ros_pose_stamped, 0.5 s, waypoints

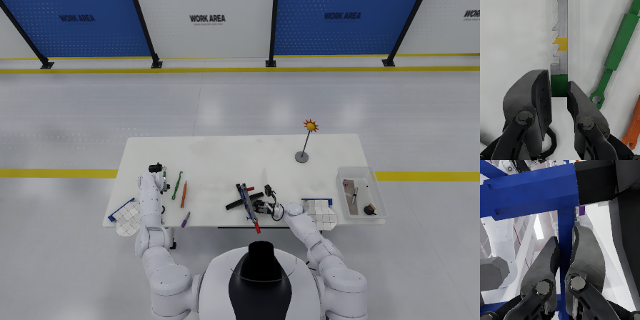R 467 34 64, 25 97 -7, -12 -4 -99, 13. L 561 489 51, 34 6 -94, 17 -99 0, 14. Camera -94 26 1335, 55 3 -84, 2 -100 -3
right_pose: {position: {x: 0.4669, y: 0.0336, z: 0.0637}, orientation: {x: -0.719, y: 0.130, z: -0.049, w: 0.681}}
right_gripper: {position: 0.0127}
left_pose: {position: {x: 0.5611, y: 0.4887, z: 0.0505}, orientation: {x: -0.981, y: -0.082, z: -0.177, w: 0.017}}
left_gripper: {position: 0.0139}

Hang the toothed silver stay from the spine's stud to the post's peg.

right_pose: {position: {x: 0.4670, y: 0.0337, z: 0.0636}, orientation: {x: -0.719, y: 0.129, z: -0.048, w: 0.682}}
right_gripper: {position: 0.0000}
left_pose: {position: {x: 0.3868, y: 0.4112, z: 0.0530}, orientation: {x: -0.922, y: 0.031, z: -0.376, w: -0.083}}
left_gripper: {position: 0.0000}
